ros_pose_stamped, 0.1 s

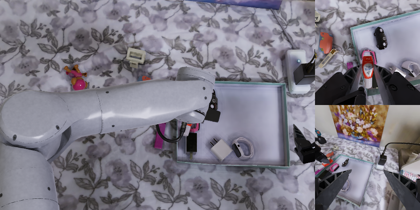R 360 -299 205, 80 22 -56, 28 -96 2, 78. L 404 -31 76, 13 -4 -99, -24 -97 1, 26. Camera 97 40 1091, 32 1 -95, 3 -100 0
right_pose: {position: {x: 0.3603, y: -0.2991, z: 0.2054}, orientation: {x: -0.875, y: -0.132, z: -0.463, w: 0.056}}
right_gripper: {position: 0.0784}
left_pose: {position: {x: 0.4042, y: -0.0313, z: 0.0755}, orientation: {x: 0.990, y: -0.121, z: 0.068, w: 0.012}}
left_gripper: {position: 0.0261}

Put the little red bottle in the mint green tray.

left_pose: {position: {x: 0.4049, y: -0.0633, z: 0.0755}, orientation: {x: 0.980, y: -0.186, z: 0.067, w: 0.016}}
left_gripper: {position: 0.0000}
